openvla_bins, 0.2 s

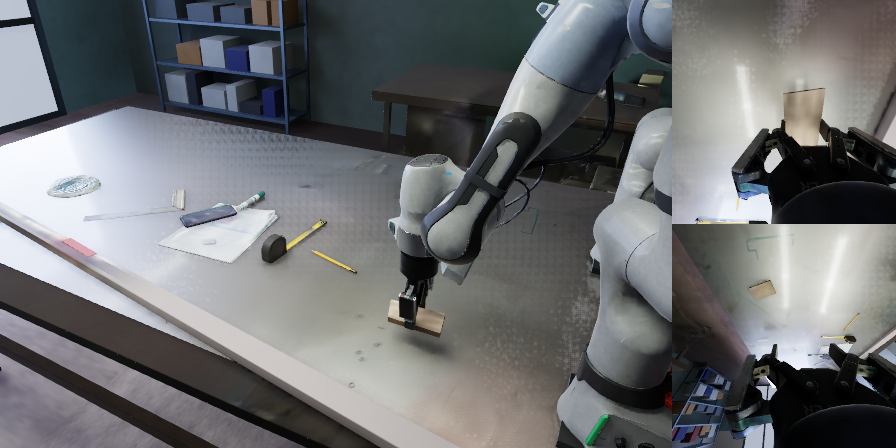R 471 -359 1282, -41 65 63, -51 41 -76, 88. L 163 191 1002, 2 88 48, -45 43 -78, 60. Camera 728, 0 -87 -49

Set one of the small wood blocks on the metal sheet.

128 128 128 128 128 128 255 117 137 114 128 128 128 57
